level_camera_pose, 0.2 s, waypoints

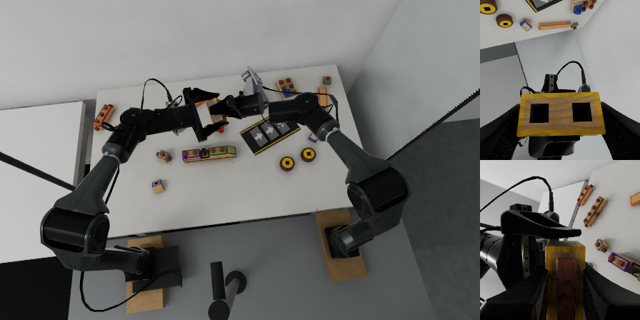R -73 623 390, -94 34 4, 33 87 37, 31. L -70 616 390, 86 32 39, -31 -27 91, 80. Camera 908, -2 93 37, 100 2 0
R482656348406534504533587537031 L483654347586532539469473591080

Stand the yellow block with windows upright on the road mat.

R482656348406534504533587537000 L477652345586532539469472591081
